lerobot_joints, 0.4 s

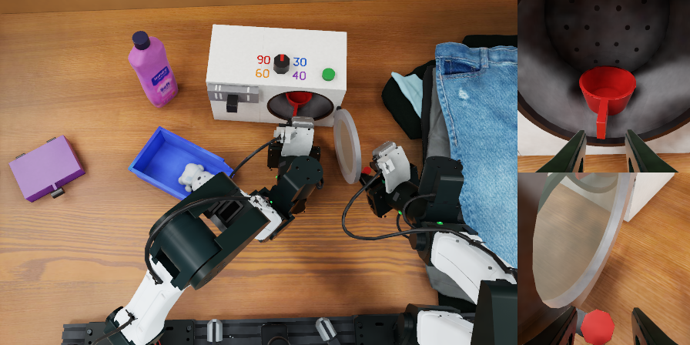R joints -4 80 19 18 -30 -24, 311 -194 66, 68 44 -59, 54 -84 0, 34. L joints -49 129 55 56 -40 -13, 415 -56 62, 97 -12 -23, -12 -99 2, 25. Camera 28 28 894, 33 -1 -95, -2 -100 0
{"right_j1.pos": -4.5, "right_j2.pos": 79.6, "right_j3.pos": 18.6, "right_j4.pos": 17.8, "right_j5.pos": -29.8, "right_j6.pos": -24.0, "right_grip.pos": 38, "left_j1.pos": -49.3, "left_j2.pos": 129.0, "left_j3.pos": 55.0, "left_j4.pos": 55.8, "left_j5.pos": -40.2, "left_j6.pos": -12.9, "left_grip.pos": 28}

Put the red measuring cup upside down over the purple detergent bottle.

{"right_j1.pos": -4.5, "right_j2.pos": 79.6, "right_j3.pos": 18.6, "right_j4.pos": 17.8, "right_j5.pos": -29.8, "right_j6.pos": -24.0, "right_grip.pos": 38, "left_j1.pos": -50.1, "left_j2.pos": 134.3, "left_j3.pos": 57.5, "left_j4.pos": 58.2, "left_j5.pos": -43.5, "left_j6.pos": -11.9, "left_grip.pos": 29}
